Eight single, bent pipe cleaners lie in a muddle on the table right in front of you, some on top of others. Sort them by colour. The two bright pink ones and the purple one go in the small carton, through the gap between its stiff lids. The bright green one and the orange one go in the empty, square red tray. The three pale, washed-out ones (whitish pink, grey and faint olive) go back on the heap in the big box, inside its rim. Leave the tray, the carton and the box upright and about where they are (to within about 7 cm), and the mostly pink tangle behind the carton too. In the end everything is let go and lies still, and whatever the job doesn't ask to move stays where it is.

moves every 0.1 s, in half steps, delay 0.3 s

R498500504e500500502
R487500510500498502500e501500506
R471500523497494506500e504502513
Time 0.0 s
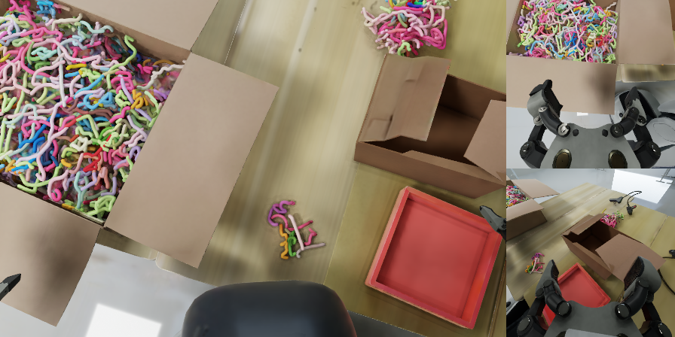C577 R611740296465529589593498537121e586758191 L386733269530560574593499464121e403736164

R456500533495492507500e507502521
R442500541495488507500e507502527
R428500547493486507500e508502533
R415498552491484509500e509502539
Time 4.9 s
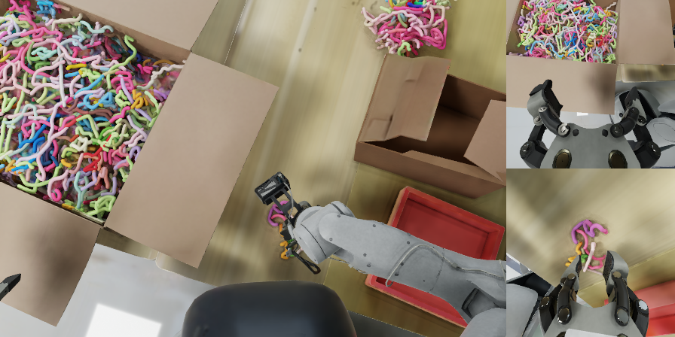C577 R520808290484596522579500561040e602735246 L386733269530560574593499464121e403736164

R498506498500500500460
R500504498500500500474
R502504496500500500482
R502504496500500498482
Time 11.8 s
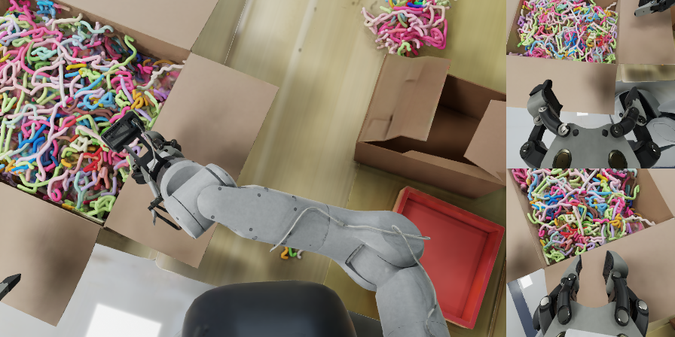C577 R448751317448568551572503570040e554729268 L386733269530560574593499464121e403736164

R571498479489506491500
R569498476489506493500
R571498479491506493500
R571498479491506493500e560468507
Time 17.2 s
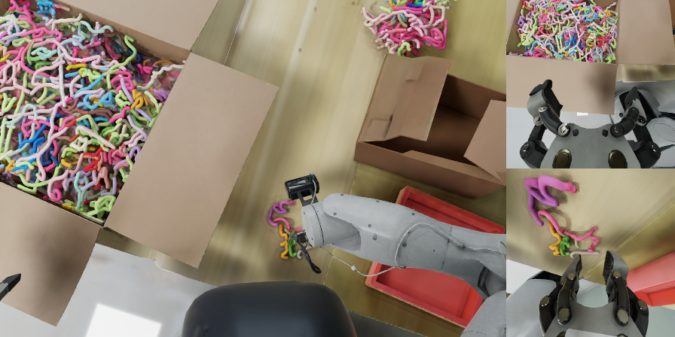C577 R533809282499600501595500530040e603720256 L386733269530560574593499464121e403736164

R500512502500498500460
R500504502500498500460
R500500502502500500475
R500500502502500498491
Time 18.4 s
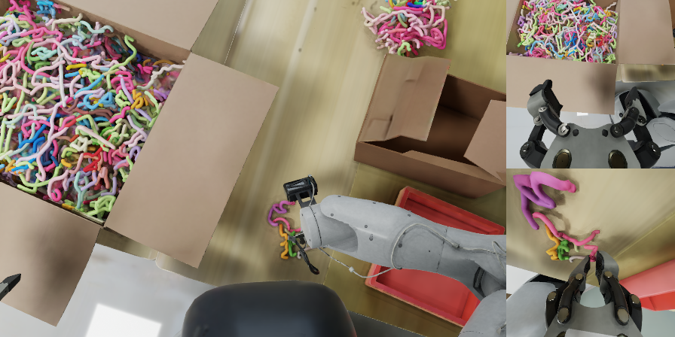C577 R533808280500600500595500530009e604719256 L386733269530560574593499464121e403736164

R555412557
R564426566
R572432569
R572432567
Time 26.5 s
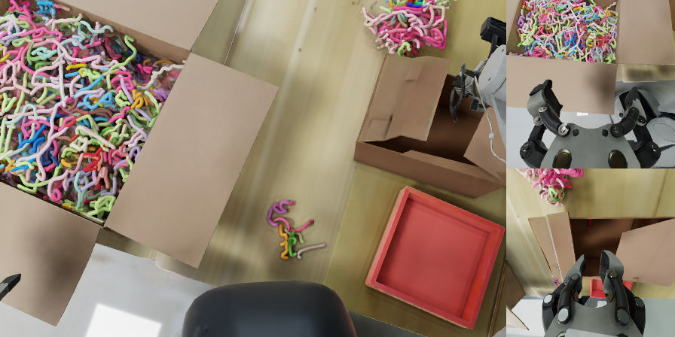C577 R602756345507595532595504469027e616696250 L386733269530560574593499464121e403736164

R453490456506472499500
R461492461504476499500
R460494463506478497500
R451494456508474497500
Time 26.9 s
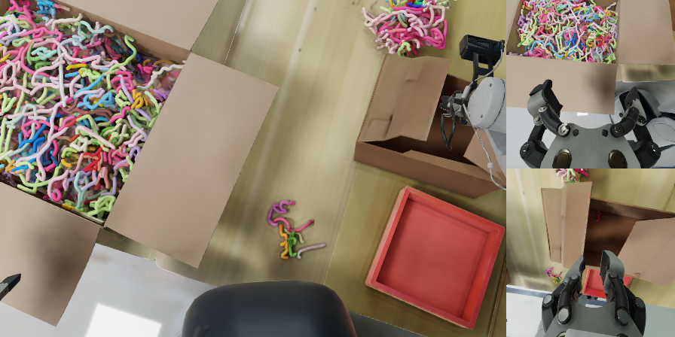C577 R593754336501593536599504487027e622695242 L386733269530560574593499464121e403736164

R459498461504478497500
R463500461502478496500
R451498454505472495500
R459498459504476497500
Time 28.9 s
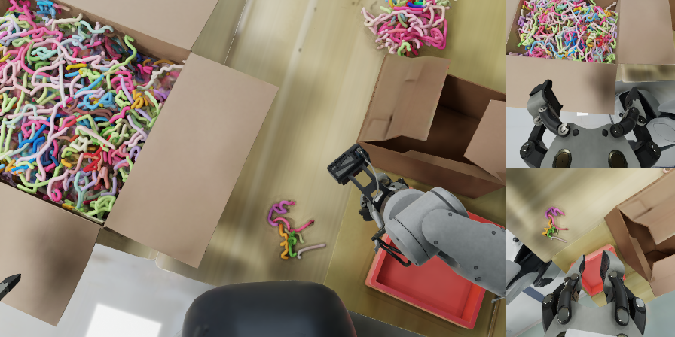C577 R552756295488592537573483566027e626694233 L386733269530560574593499464121e403736164

R459538461493472489500
R466532466493478491500e479488538
R468536468493476491500e477488539
R467544470491472489500
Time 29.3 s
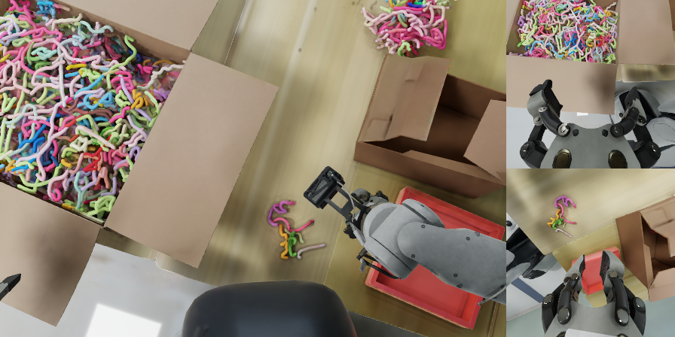C577 R544762288488594531559481579027e623694240 L386733269530560574593499464121e403736164

R473536476493480493500
R478544479493478493500
R477556477489472491500
R483544478491480493500e472498535
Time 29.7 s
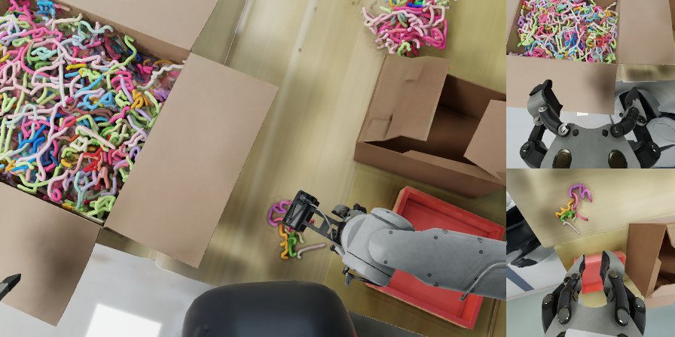C577 R539770282490596524545483588027e618693248 L386733269530560574593499464121e403736164

R484548484491480493500e470496535
R486560486489472491500
R489544491493480493500
R493544489491482493500
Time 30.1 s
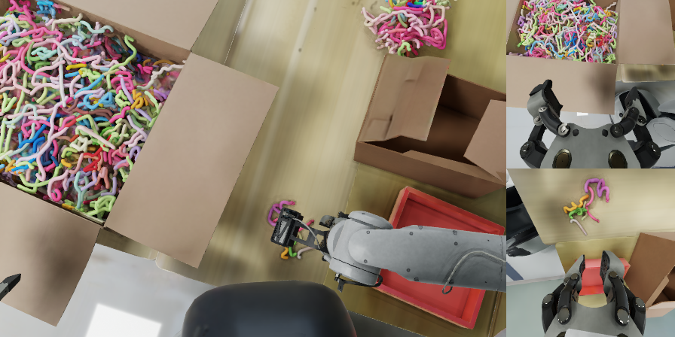C577 R536780278492598517528486595027e613695254 L386733269530560574593499464121e403736164

R493548493491480493500
R493550491491482495500
R495528493494488497500
R497524496494490497500
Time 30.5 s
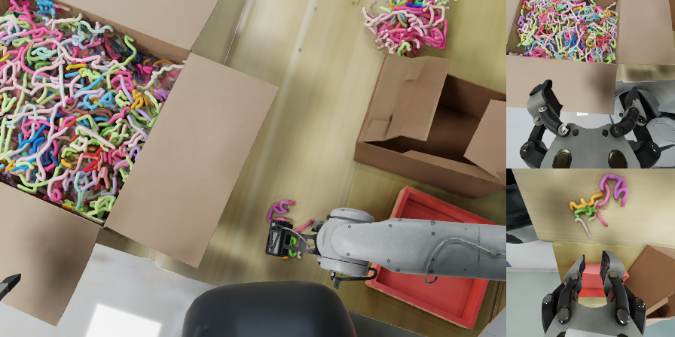C577 R534790277495599509513491599027e608696259 L386733269530560574593499464121e403736164

R496524498494490497500
R498524498494490497500
R498520498496492498500
R498518498496494498500
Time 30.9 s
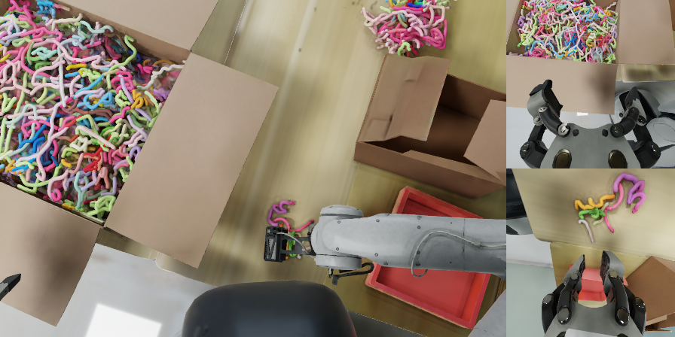C577 R534795276497600505504496600027e605699262 L386733269530560574593499464121e403736164

R496516498496494498500
R496514498498494500500
R496514498498494500500
R498512498496494498500
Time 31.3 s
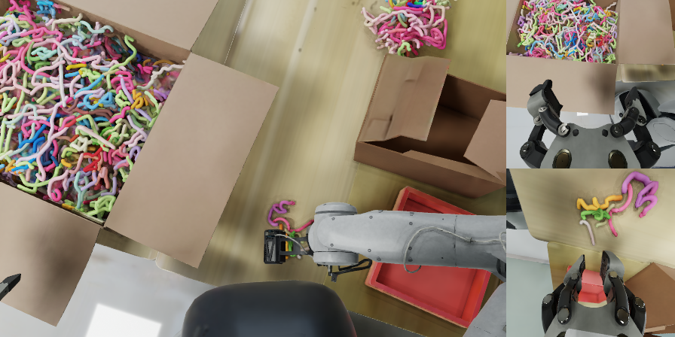C577 R534799276498600502499498600027e602700263 L386733269530560574593499464121e403736164

R498508498
R498502498
hold
hold
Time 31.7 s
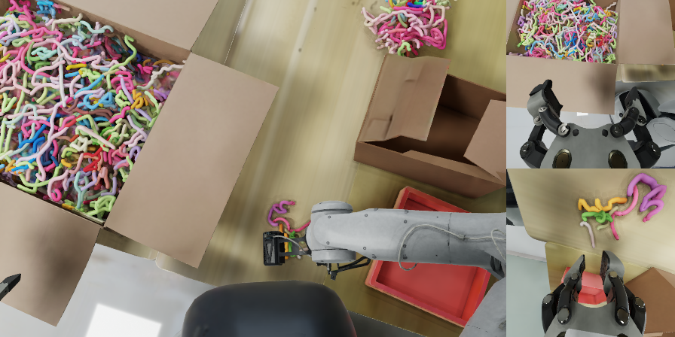C577 R534801276499600500495500600027e601701264 L386733269530560574593499464121e403736164

hold
R498530498
R500560498
R503552494
R503542494
R498544500
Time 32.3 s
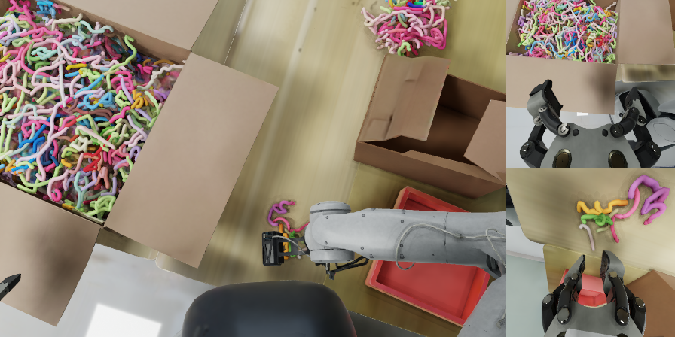C577 R533807276499600501495499600027e600703265 L386733269530560574593499464121e403736164

R500538498
R500526498
R500514500500500500472
R500506500500500500472
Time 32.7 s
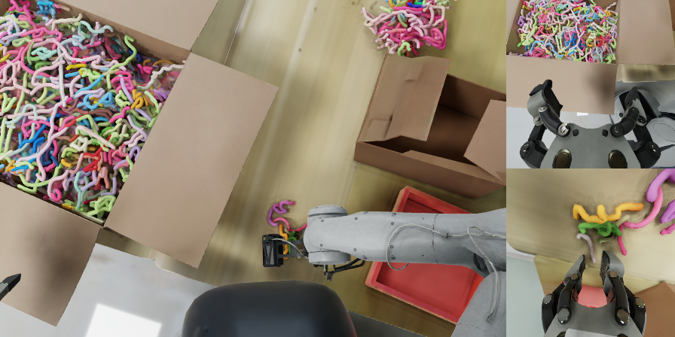C577 R534815276499600500495500600027e597707266 L386733269530560574593499464121e403736164

R502504500502502500485
hold
hold
hold
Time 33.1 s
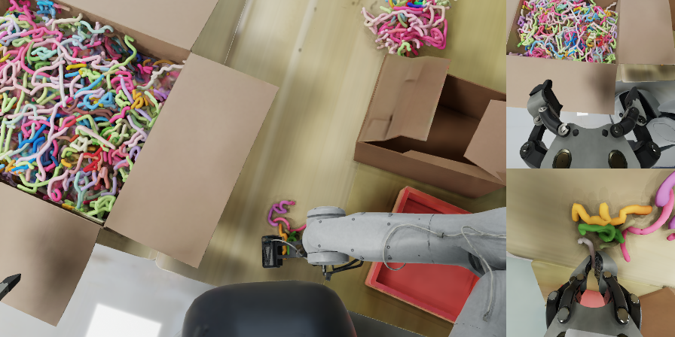C577 R533816276499600500495500600005e597709266 L386733269530560574593499464121e403736164

R502484498
R502466498
R500432504
R499408506
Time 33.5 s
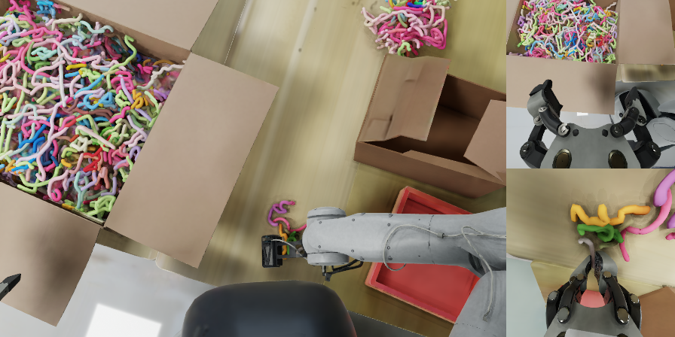C577 R534816275499600500495500600005e597707265 L386733269530560574593499464121e403736164

R476398517510504515496
R453398524517506528496
R438404527520508533496
R432410530520510533496
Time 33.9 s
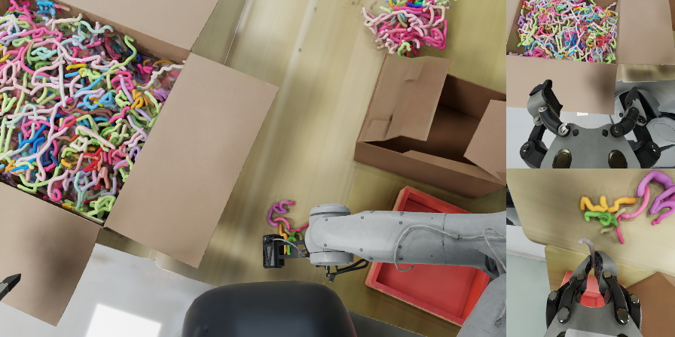C577 R532800275495600502496498600005e602701264 L386733269530560574593499464121e403736164

R430412530520510533496
R428412527520508533496
R428414525520508533496
R428414527520508533496
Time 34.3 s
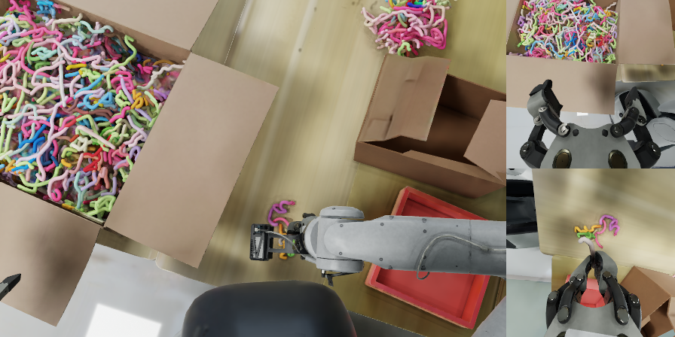C577 R518782281473595517506484599005e607697260 L386733269530560574593499464121e403736164

R430412528520508531496
R428412527520508531496
R426412525520506533496
R427412523518506532496
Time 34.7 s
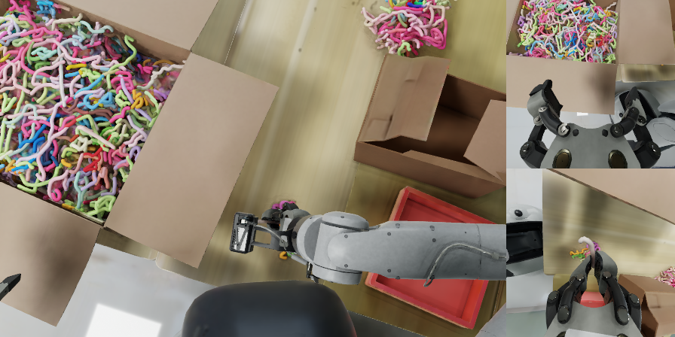C577 R503765287454583532517473595005e607695260 L386733269530560574593499464121e403736164

R456450511510504517496
R484484498503500504496
hold
hold
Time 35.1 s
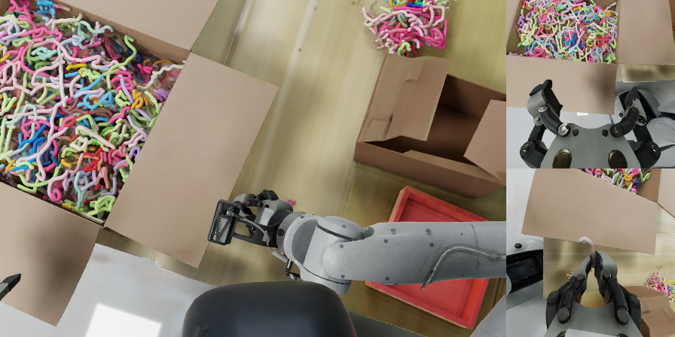C577 R490749291441568543528467590005e605695262 L386733269530560574593499464121e403736164

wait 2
R496500503e498502502
R486502514e489504509
R474506531502500500496e475508519
R458508543504500502496e460512527
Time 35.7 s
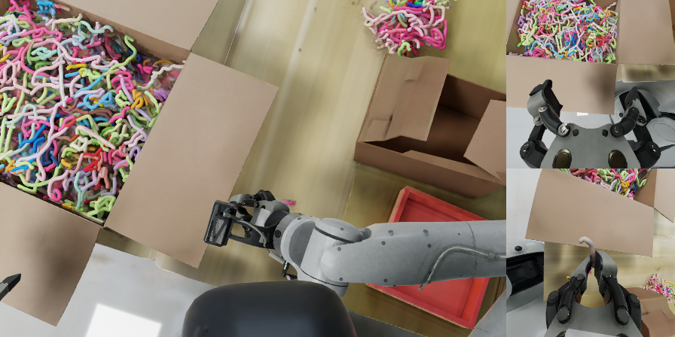C577 R490749291441568543528467590005e603695263 L386733269530560574593499464121e403736164

R441510551506498503496e445516534
R428514558506498503496e433520538
R416514560506500503496e421522539
R404516559506500503496e409526537
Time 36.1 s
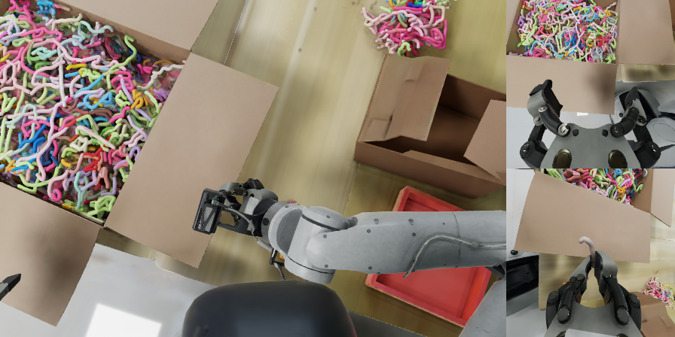C577 R482751300440566545528465589005e596698267 L386733269530560574593499464121e403736164

R391514553503498504496e399530532
R385516548503498506496e394532523
R382514540503498506496e389532515
R382514528503500506496e386532506
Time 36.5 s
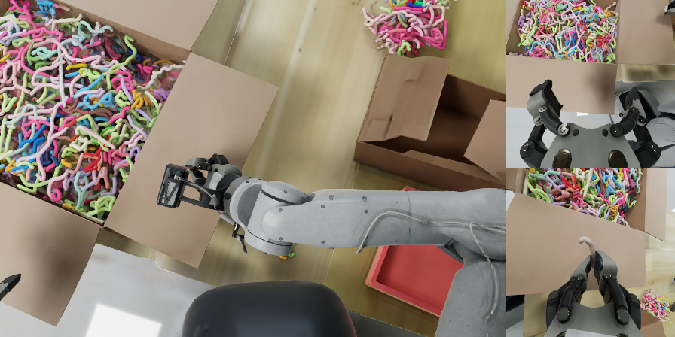C577 R464754312439563547528462588005e579703274 L386733269530560574593499464121e403736164

R381512517501500506496e388530496
R384512508499500506496e391528488
R391510501499500506496e398524481
R400508492499500506496e406520476
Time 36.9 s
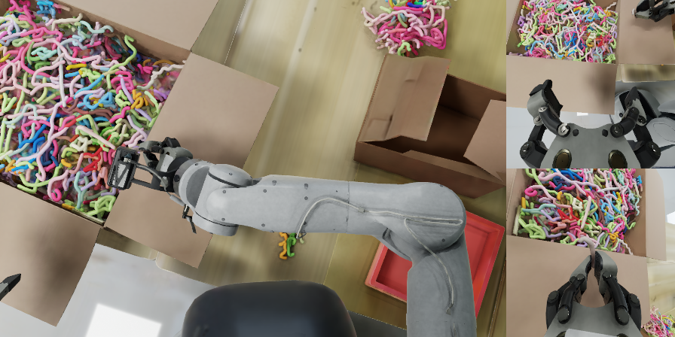C577 R441757320436559549530461587005e558709275 L386733269530560574593499464121e403736164

R415508487e417516474
R428506483498500504496e431512473
R441504485e445508475
R457502487e460504481
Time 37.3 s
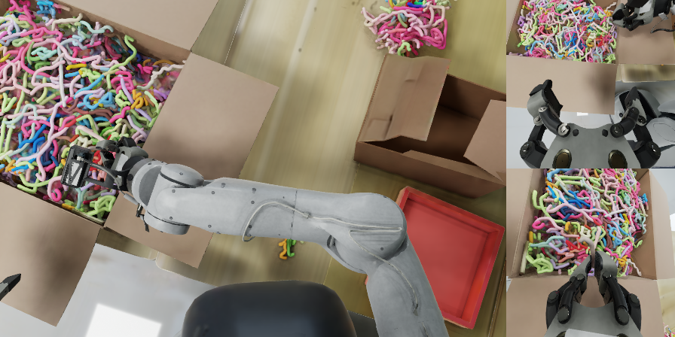C577 R421758320434557549532462587005e540713272 L386733269530560574593499464121e403736164

R475502491e477502489
R490500497e493502495
hold
hold
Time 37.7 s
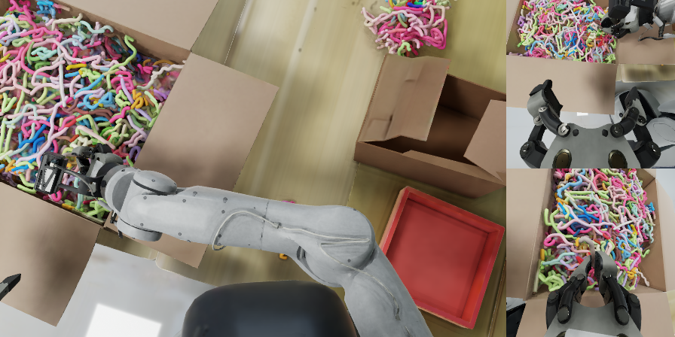C577 R412759317434557549532463587005e530714268 L386733269530560574593499464121e403736164

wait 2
R500532502
R500562500
R502558496
R500526496498500500520
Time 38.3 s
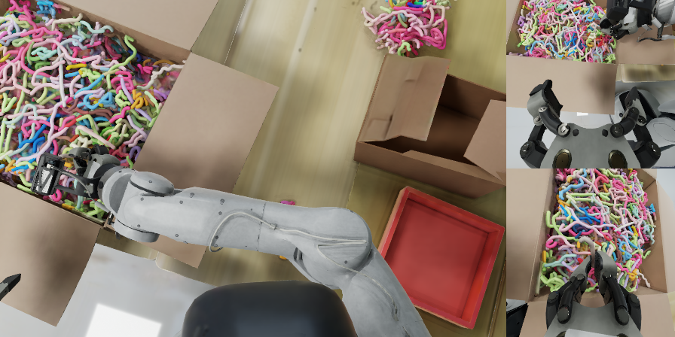C577 R412760317433556549533463587005e529715267 L386733269530560574593499464121e403736164

R498504500500500502520
R498500500500500502515
hold
hold
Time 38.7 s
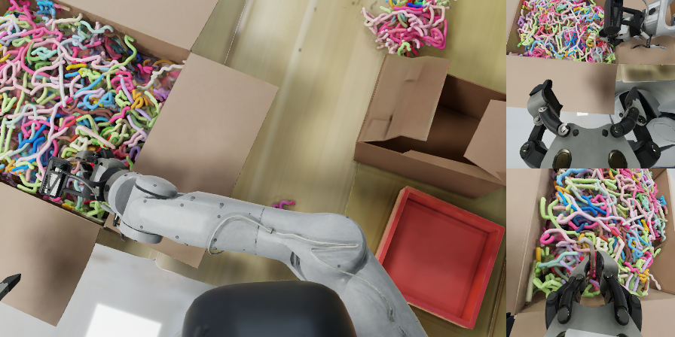C577 R412768317433557549533463587021e529718266 L386733269530560574593499464121e403736164

hold
hold
R500470500
R500440500
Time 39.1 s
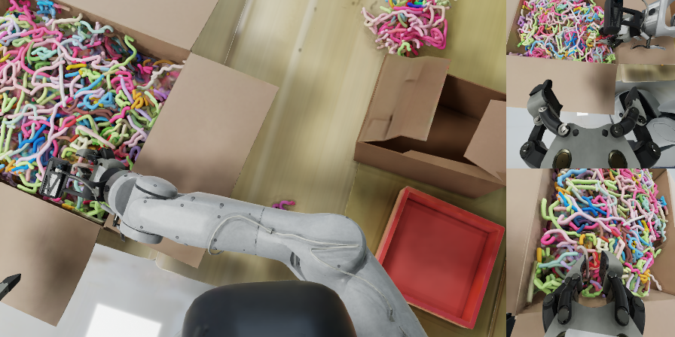C577 R412768317433556549533464587024e529717266 L386733269530560574593499464121e403736164

R524436499500496496516
R551452496497492492516
R567462498497492492509
R571472499497492492500
R573484495497490492500
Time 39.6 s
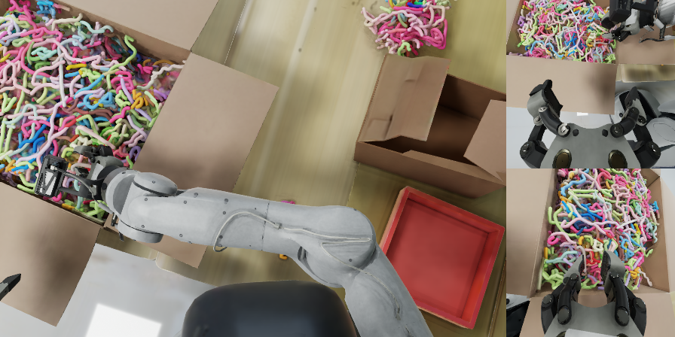C577 R417758315434560545529465589038e535714270 L386733269530560574593499464121e403736164

R577488497497492492500
R550490500497496494500
R550492500497494494500
R562494492497492492500
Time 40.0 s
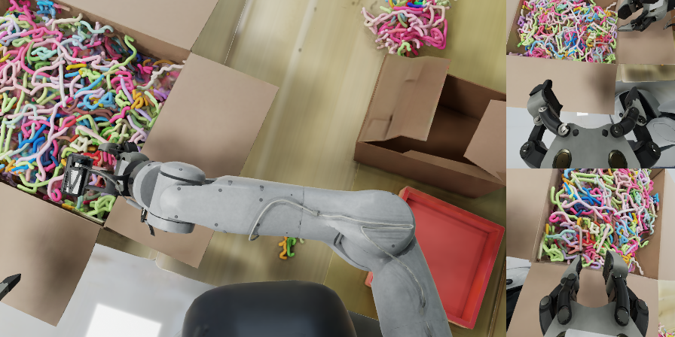C577 R431755314435565539521466592039e548711274 L386733269530560574593499464121e403736164

R577494497497494490500
R551494498499494494500
R550494500499494494500
R563496494495492491500
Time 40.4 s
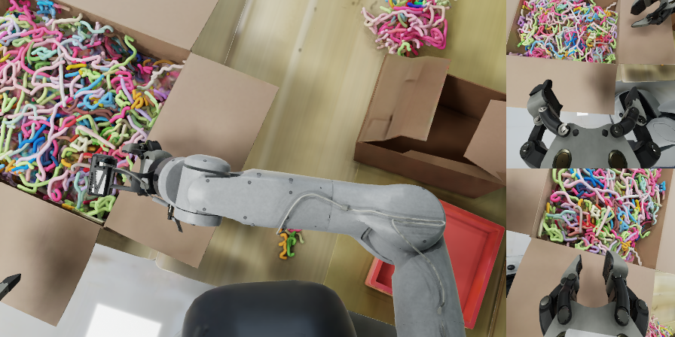C577 R443754312437570534515468593039e558709276 L386733269530560574593499464121e403736164

R575494497495494491500
R550494500499496494500
R551496498499496494500
R563498492497492492500
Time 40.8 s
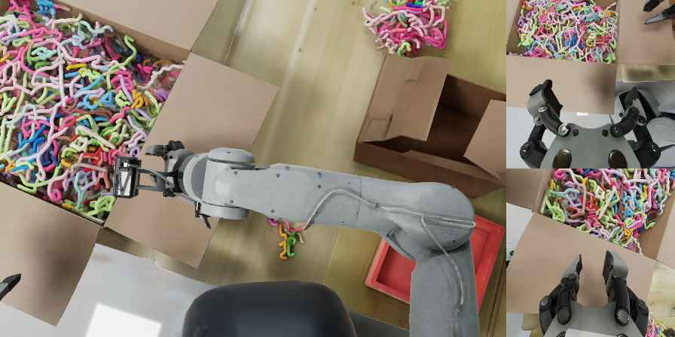C577 R454754311439574529508470595039e568707276 L386733269530560574593499464121e403736164

R577498495495492491500
R551496498497496494500
R551498498499496494500
R562500492497492492500
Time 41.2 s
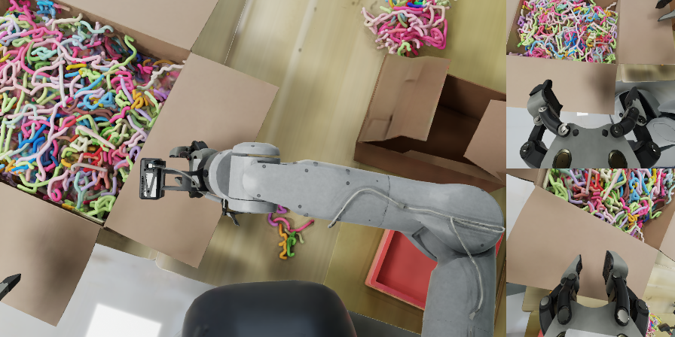C577 R466754309442578523501472596039e577705275 L386733269530560574593499464121e403736164

R577500495495494489500
R551498498499496494500
R549502498499496494500
R562510492497492492500
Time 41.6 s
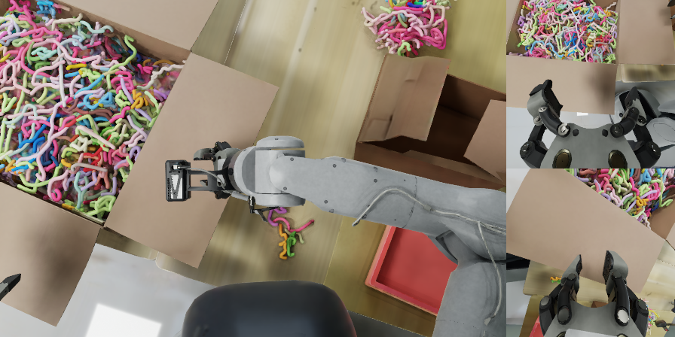C577 R478754308446582518495475597039e585703272 L386733269530560574593499464121e403736164

R575514495495492491500
R551508498497496494500
R549514498497496494500
R558522491497492492500
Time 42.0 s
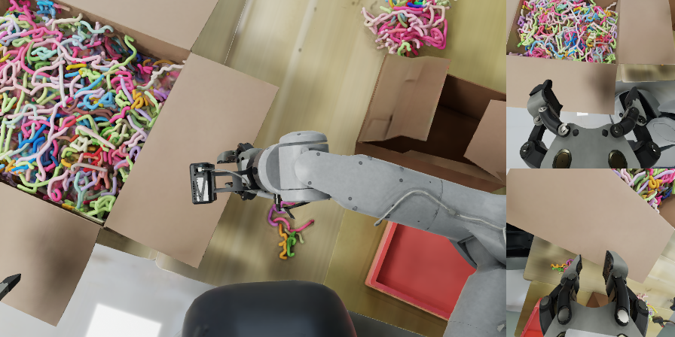C577 R490756306449585513489478597039e593702269 L386733269530560574593499464121e403736164

R571530493495494489500
R547520496497496494500
R541526497497496494500
R547540492495492491500
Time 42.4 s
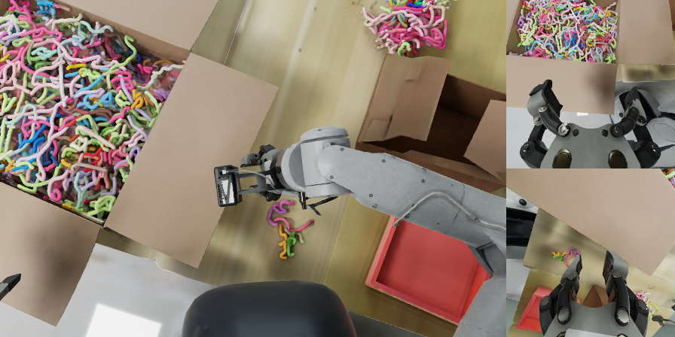C577 R501760305453588509483481597039e599702266 L386733269530560574593499464121e403736164

R560552491493492489500
R539534497497496494500
R531540498497496494500
R533554494495492491500
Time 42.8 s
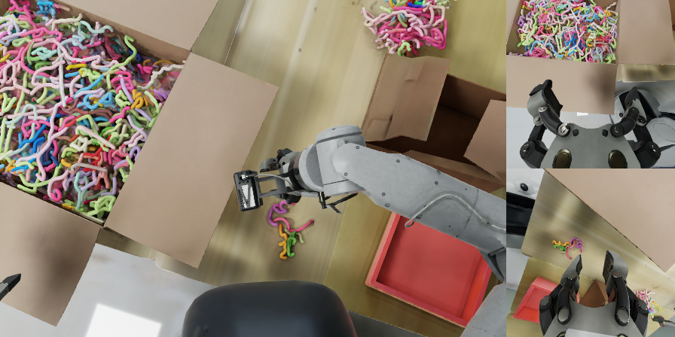C577 R510767304458591504477485596039e603703263 L386733269530560574593499464121e403736164

R541568493493492489500
R527544495495496493500
R519546494495496493500
R517560496495492491500
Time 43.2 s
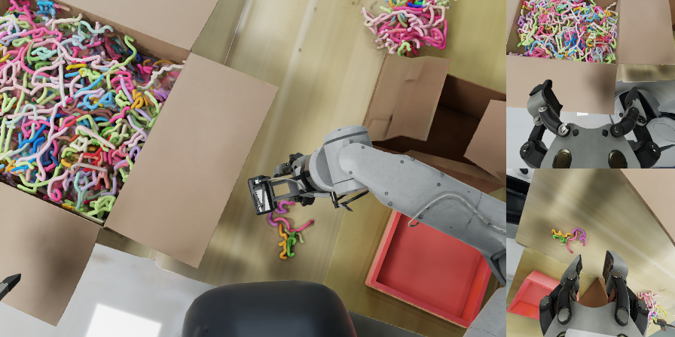C577 R517776303463593500472489595039e604705262 L386733269530560574593499464121e403736164

R517570492495492491500
R511548493497494494500e489500509
R507540495497496496500e484494512
R506536503499496494500
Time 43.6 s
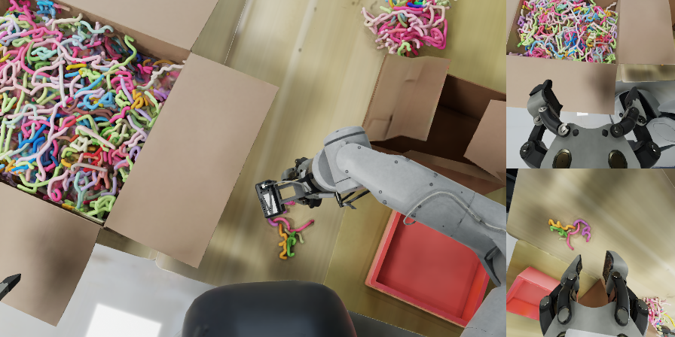C577 R521787303468595496467493594039e602708262 L386733269530560574593499464121e403736164

R504534500497496494500
R500528496497494496500
R500524496
R500520498e489490511
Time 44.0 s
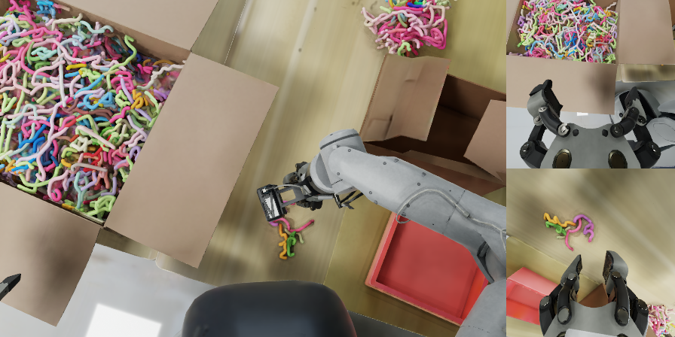C577 R522794303471596493465496594039e600708264 L386733269530560574593499464121e403736164

R500518498498498498500e486484512
R506512503501496494500
R502510502
R500512500
